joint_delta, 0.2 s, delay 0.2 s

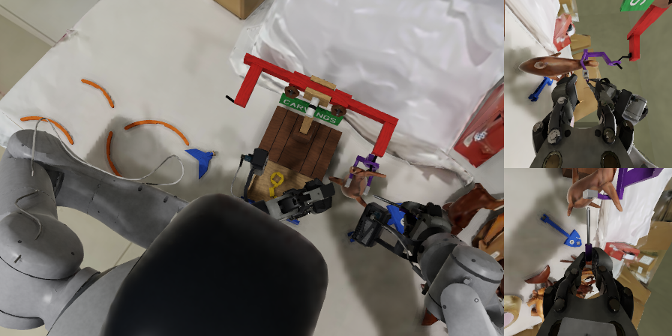R joints -32 -22 38 -126 -47 -43 56, 412 -186 185, 44 34 -83, 86 12 50, 11. L joints 53 -52 -5 -119 -30 -6 45, 363 -36 184, 81 -59 -1, -1 -2 100, 29. Camera 122 -30 1221, 19 12 -97, 54 -84 0

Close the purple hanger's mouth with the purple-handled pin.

R501499500501500500501489 L482461485548475495476499
